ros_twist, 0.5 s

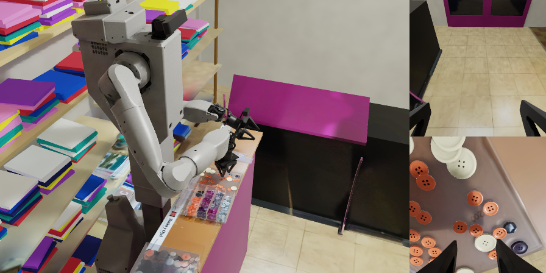R 371 23 38, -1 0 -100, 50 87 0, 40. L 451 240 143, 93 -1 -36, 0 -100 1, 89. Camera 808 -1447 1294, -28 77 -56, 94 34 0

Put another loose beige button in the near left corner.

right_twist: {linear: {x: 0.028, y: -0.004, z: -0.014}, angular: {x: 0.01, y: -0.01, z: -0.15}}
right_gripper: {position: 0.040}
left_twist: {linear: {x: 0.000, y: 0.000, z: 0.000}, angular: {x: 0.00, y: 0.00, z: 0.00}}
left_gripper: {position: 0.089}
